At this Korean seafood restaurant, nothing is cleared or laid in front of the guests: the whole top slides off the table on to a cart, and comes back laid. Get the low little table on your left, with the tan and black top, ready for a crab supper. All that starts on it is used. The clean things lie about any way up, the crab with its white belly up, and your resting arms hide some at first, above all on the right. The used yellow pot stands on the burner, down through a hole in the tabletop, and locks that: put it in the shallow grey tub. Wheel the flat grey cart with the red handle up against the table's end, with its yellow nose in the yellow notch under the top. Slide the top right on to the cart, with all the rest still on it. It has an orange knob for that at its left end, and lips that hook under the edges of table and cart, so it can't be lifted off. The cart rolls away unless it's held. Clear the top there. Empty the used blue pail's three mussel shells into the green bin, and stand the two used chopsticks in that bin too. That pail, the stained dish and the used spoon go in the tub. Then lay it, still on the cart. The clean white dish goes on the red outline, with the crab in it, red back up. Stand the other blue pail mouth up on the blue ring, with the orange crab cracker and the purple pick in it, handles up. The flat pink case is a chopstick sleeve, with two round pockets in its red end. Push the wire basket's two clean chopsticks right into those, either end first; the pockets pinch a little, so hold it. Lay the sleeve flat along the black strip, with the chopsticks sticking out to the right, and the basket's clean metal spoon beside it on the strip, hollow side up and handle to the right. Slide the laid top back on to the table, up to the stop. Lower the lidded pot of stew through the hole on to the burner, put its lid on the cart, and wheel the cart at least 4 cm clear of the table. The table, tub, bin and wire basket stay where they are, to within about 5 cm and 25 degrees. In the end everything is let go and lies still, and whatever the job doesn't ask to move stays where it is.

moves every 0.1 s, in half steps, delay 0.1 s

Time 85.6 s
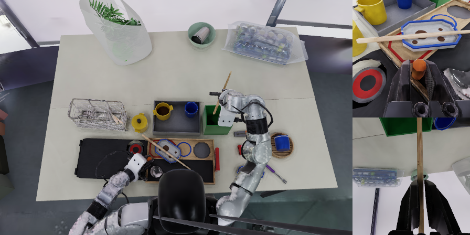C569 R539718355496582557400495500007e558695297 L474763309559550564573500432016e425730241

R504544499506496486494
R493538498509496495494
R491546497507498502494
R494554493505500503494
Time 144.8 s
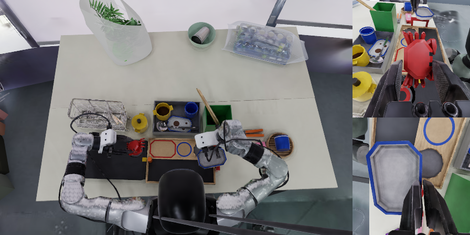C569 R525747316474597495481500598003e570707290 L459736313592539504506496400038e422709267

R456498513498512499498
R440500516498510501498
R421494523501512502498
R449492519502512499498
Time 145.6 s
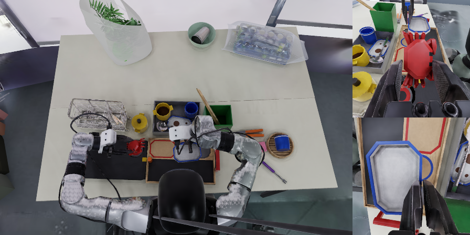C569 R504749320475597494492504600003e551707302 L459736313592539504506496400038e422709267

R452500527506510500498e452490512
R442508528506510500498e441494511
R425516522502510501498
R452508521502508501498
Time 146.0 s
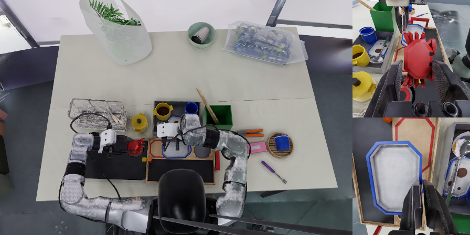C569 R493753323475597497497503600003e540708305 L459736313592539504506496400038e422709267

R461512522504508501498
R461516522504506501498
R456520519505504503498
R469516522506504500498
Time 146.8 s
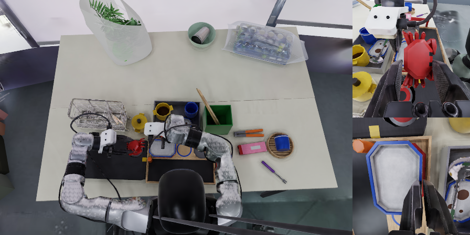C569 R485761326475597498504503600003e529713304 L459736313592539504506496400038e422709267

R493508506
R493506506
R493506506
R493506506
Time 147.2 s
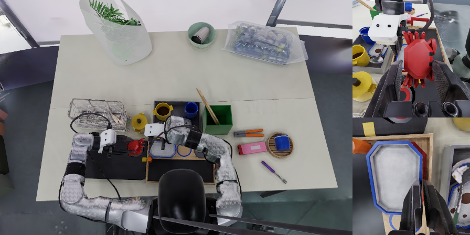C569 R485764326475597498504503600003e529715304 L459736313592539504506496400038e422709267

R493502506
R495498506504498501514
R497498505504498501511
R497496503504498499507
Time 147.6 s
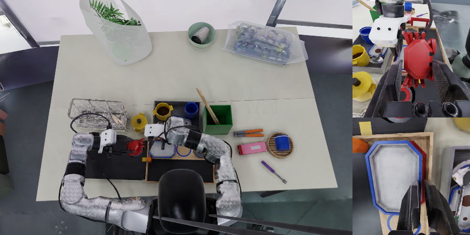C569 R485766327475597499504502600013e529715304 L459736313592539504506496400038e422709267

R495490504
R495492504
R495492506
R497494505
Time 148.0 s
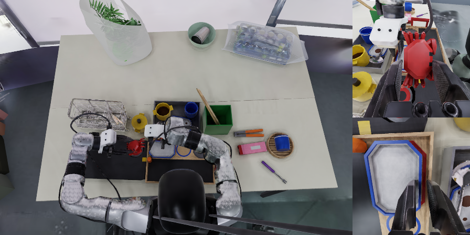C569 R484765327475597500503501600013e529715304 L459736313592539504506496400038e422709267

R499494502
hold
hold
hold
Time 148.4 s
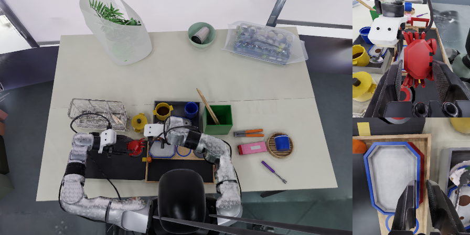C569 R484765327475597501503500600013e529715304 L459736313592539504506496400038e422709267

hold
R500500500500500500487
R500500500498500501487
hold
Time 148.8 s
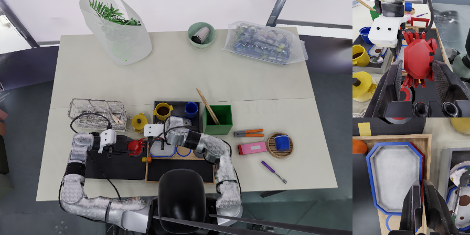C569 R484765327475597500503500600003e529715304 L459736313592539504506496400038e422709267

hold
hold
R494500502
R490500503
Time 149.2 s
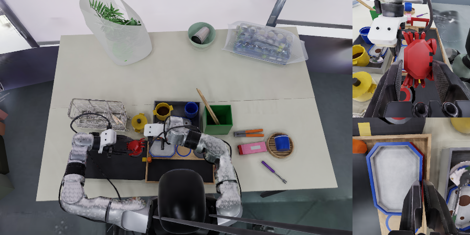C569 R484764327475597500503501600003e528715304 L459736313592539504506496400038e422709267

R492500502
hold
R501502502502500499514
R500502500502500499511
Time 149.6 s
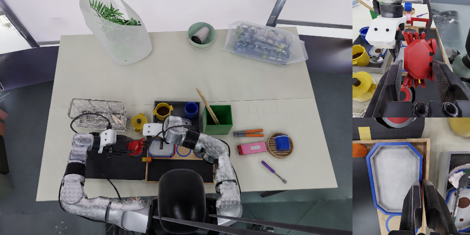C569 R483764328475597500503501600006e527715304 L459736313592539504506496400038e422709267

R500500500500500500507
hold
hold
hold
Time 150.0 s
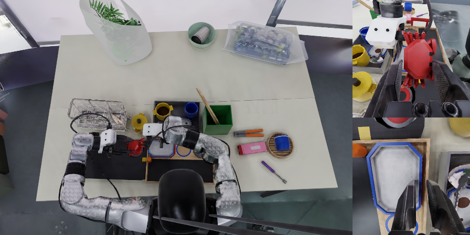C569 R483764328475597500503501600013e528714304 L459736313592539504506496400038e422709267

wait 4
R504480501
R510460499
R516436497
R519426494
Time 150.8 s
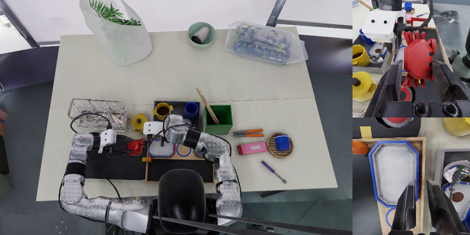C569 R485758329476597502503499600013e529711304 L459736313592539504506496400038e422709267

R512444492
R532464495502510514500
R552472499506518527500
R559470503510520533500 L508472500499500504490
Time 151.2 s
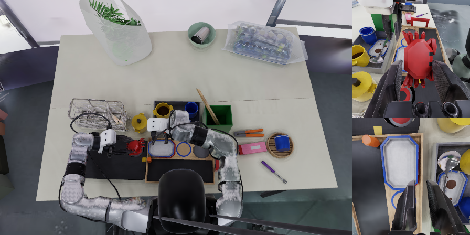C569 R492751330470595505510498599013e537708305 L459736313592539504506496400038e422708267

R541468496511512530500 L515444502499500511490
R535470498510512528500 L520424503498500515490
R520476498508508519500 L513452502497498511490
R530474502509510522500 L520462503494496521490
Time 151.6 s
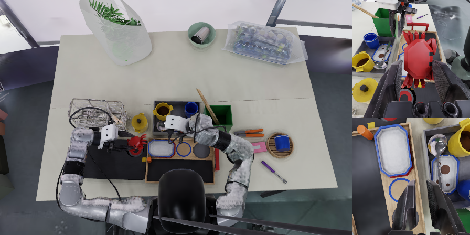C569 R500747330457589513519495598013e552714302 L462725314589545504505498400038e423704267

R545472503510516528500e569518465 L531456507494496529490
R543476504510514526500e563512467 L529462506497498526490
R535466500511510530500 L530488510493494531490
R546466501512514534500 L537502512492494538490
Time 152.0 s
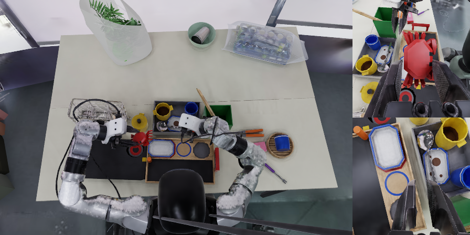C569 R508744330447582521528493596013e563717295 L468718315582557504507497400038e424700271

R564460506516520539500 L548512515495494545490
R563452508518520540500 L545532518493490548490
R555452511519518536500 L532560516493490540490
R548454509518516532500 L519580513495492531490
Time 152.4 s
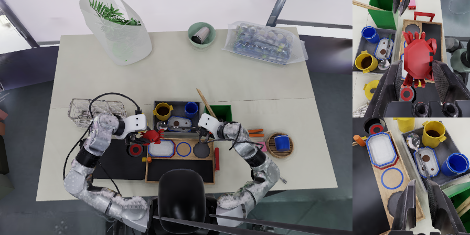C569 R521741332435567536544495590013e572723284 L478720317565576503508497400038e428699278

R542458508517514528500 L512584511498494521490
R543462506514514527500 L513582509501496516490
R545464505514514525500 L511582507502498514490
R550466506512514526500 L511584507502498512490
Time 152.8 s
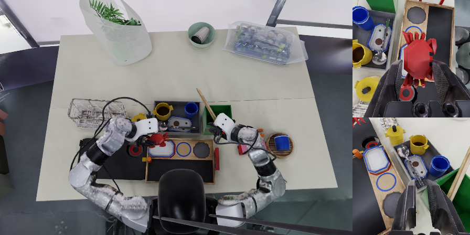C569 R529736333430554547554496584013e576727276 L480735318557582503511496401038e429703282

R533474505510508518500 L506556507502500508490
R533476505510510518500 L506554507502500508490
R538478503508512521500e509506466 L509564508503502510490
R549476502509516524500e508510462 L511582507503502512490
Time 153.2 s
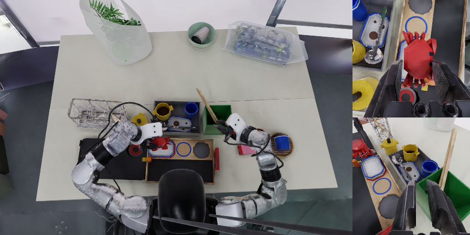C569 R536733334428543555560499580013e578729270 L482747319554584502512495401038e430707283

R532476501510508518500 L504554507505500509490
R539494492506512505540 L499524504504500505490
R555518482501518496540 L499506504
R566528476499524490540 L501504502
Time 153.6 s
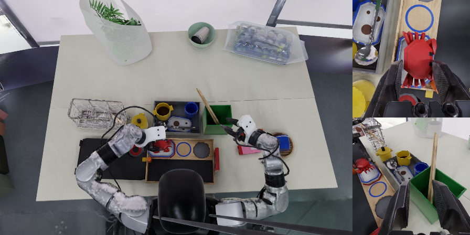C569 R544733333431538562567502574047e578731264 L482753319551586503513496401038e431710285

R568522478503526489530
R571524479503526489517
R569524479501524489506
R571524479500524487500
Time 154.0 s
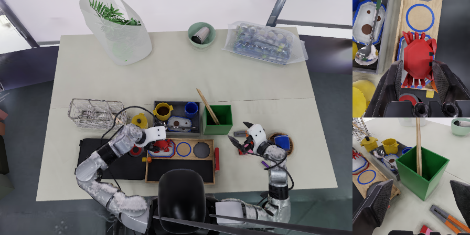C569 R556739329444542572578498562076e578733254 L482753319551586503512497401038e431710285

R572528476500526485500
R572530476500526487500
R572528476500526487500
R574530476498526486500
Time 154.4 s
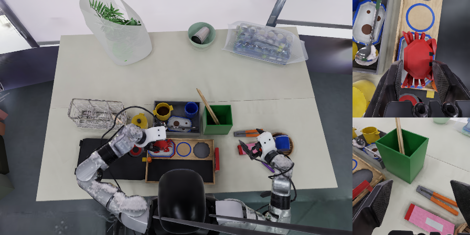C569 R568745325458545579587494549076e577734247 L482754319550586504512497401038e431710285

R572530476498524486500
R574530476498526486500
R576532475498526486500
R574532474496526487500
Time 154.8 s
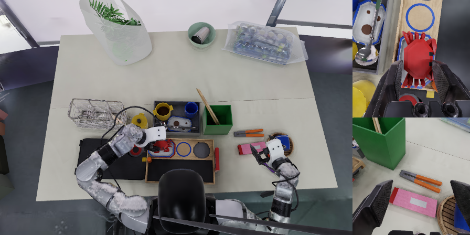C569 R581751322474549584593488535076e575735242 L482754319550586503512497401038e431710285

R576532473496526487500
R575534471496526487500
R571532473497524488500
R549520477497516490500
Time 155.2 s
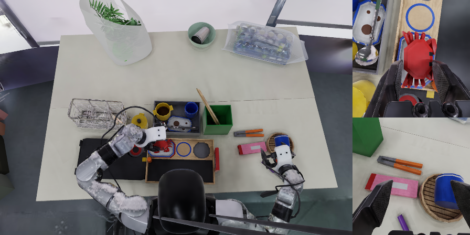C569 R593757318491551586596483521076e574737240 L482754319550586503512497401038e431710285

R542516479497514490500
R538514480497512490500
R538514480498512492500
R533512484498510492500
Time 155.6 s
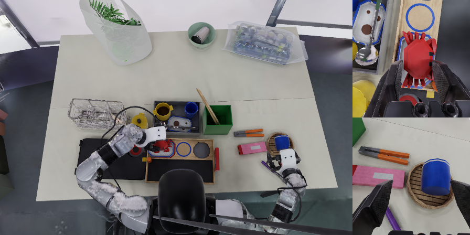C569 R599760316499552586597480513076e573737239 L482754319550586503512497401038e431710285

R527510486498510494500
R523506487498508494500
R519506488497506497500e503490491
R519504488496506495500
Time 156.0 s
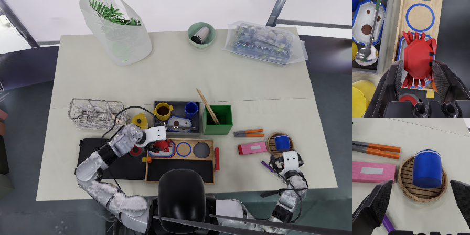C569 R603762315505552585597477508076e573738239 L482754319550586503512497401038e431710285

R517506487497504497500
R512506490499502498500
R508504491
R503502491
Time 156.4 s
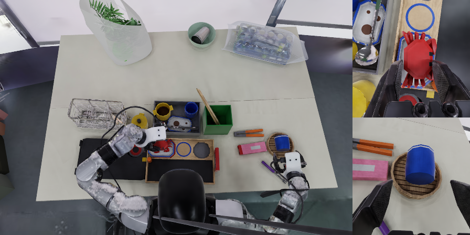C569 R606763314508552585597476505076e573737239 L482754319550586503512497401038e431710285

R500500492
R500500492
R500500492
R500500492
R499498496
hold
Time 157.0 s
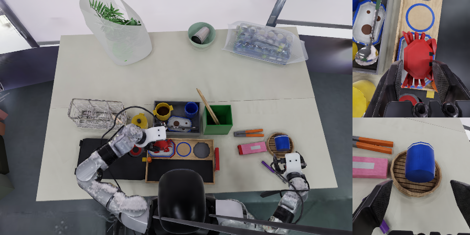C569 R606763314508552585597476506076e573737239 L482754319550586503512497401038e431710285

hold
hold
hold
R502508514501504510500 L500518500501500498490
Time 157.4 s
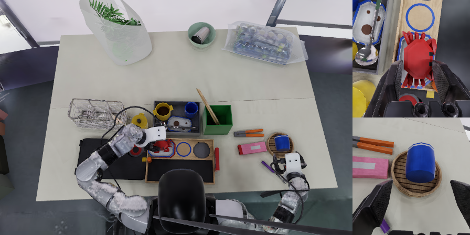C569 R605763314508552585597476506076e573737240 L482754319550586503512497401038e431711285

R504518526501506523500 L500536500503502497490
R505530530500508527500 L501542502505502496490
R503532524497506524500 L499534504507502496490
R500530521497504518500 L499526504505500496490
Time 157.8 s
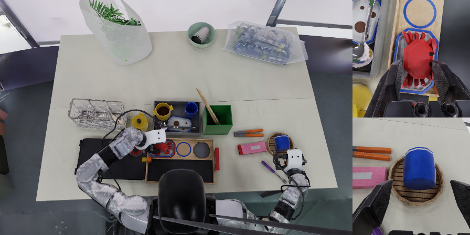C569 R607765319505551586599487502076e574738244 L482760319552585504511498401038e430713284

R498522515498502513500 L499516504
R500518513498500507500 L495512504
R498514513 L492510502
R498512515 L490510501
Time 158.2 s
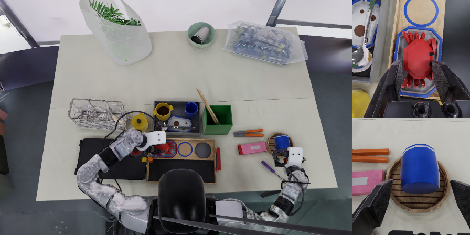C569 R607768321503552585600493500076e574739248 L484761319555583505509500400038e430715283

R498512515 L490510501
R500514515 L490510501
R500512513 L490510501
R498508507 L492508500499496504514
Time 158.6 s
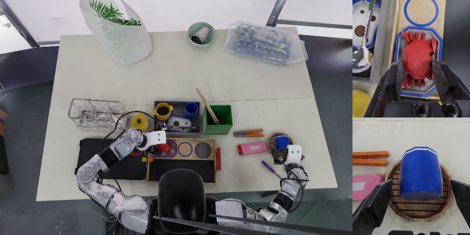C569 R607770324503552586600494500076e574739251 L484761319555583505509500400038e430715283

R497504503 L492508500499496502508
R497502503 L493506498499498502505
R497502503 L502496499
R497502503 L504494501
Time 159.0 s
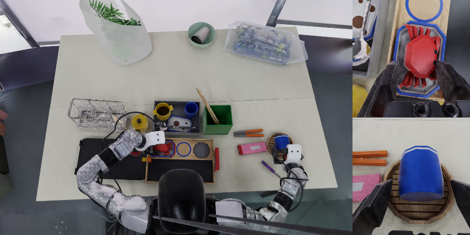C569 R607770324503552585600494501076e574739251 L482763319552585506512499401045e430715283

L504494501
L504494501
R501500502501500502460 L504496501
R500500500501500502460 L502496501
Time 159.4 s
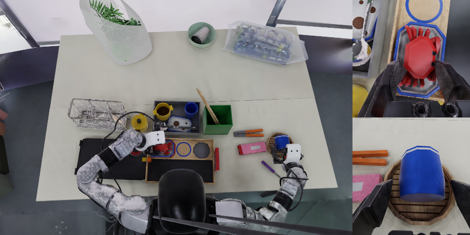C569 R607770324503552585600493501062e574739252 L482763319553585506512500401045e430715283

R500500500500500500460
R500500500500500500460
R500500500500500500460
R500500500500500500460
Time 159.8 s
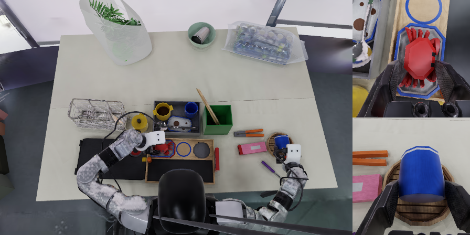C569 R607770324502552585600493501055e574739252 L482763319553585506511500401045e430715283

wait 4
R498476501 L491482498
R498452501 L480464496
R475428514508492493490 L467440493
R453416531519484488490 L464428490
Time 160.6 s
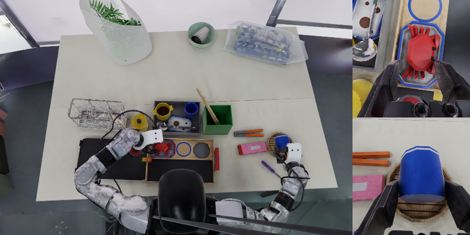C569 R605765324502553585600491503055e575738250 L478757320552585507512501401045e428712281

R430418539526476484490 L498422492494500481533
R425424541530474483490 L535422492490498465533
R420428538532474482490 L555418494487496456520
R417430537534474480490 L557416496484494455500
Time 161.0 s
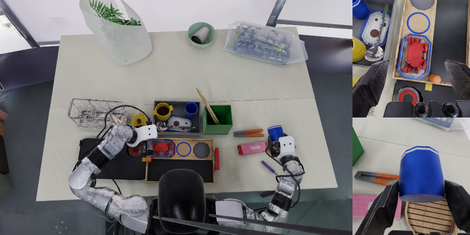C569 R593752331493539592596479516055e575739249 L481743319564577505512496401078e427708280

R417442531530474483490 L553422497486494458500
R422450525530476483490 L549428498486494460500
R441462520523482487490 L537444499489494470500
R440462516526484488490 L537442499488494468500
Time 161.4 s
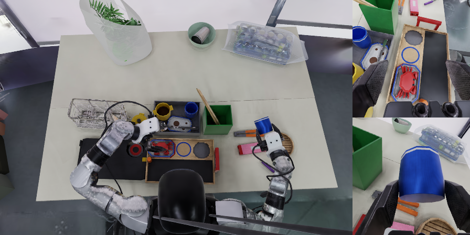C569 R579743336482525595591467526055e573741249 L489731319580560502513486402078e428707282

R434460516528484490490 L539438499488494466500e508514514
R441464511524484491490 L535444498489496470500e508516512
R438462508526484490490 L533442499491494469500
R433460505528484490490 L535438500488494468500
